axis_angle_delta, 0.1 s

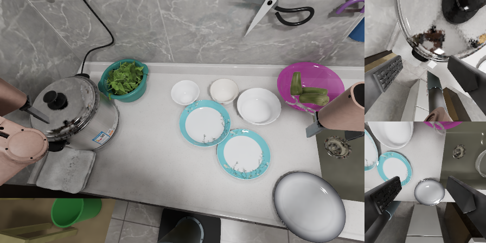R 439 -401 228, 4 2 -100, 2 -100 -2, 82. L 361 407 278, -4 0 -100, 61 -79 -2, 82. Camera 244 -120 684, 38 19 -91, 15 -98 -14

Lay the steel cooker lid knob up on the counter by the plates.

left position: 0.5 0.1 0.1; rotation: 0.05 -0.01 -1.00 2.0
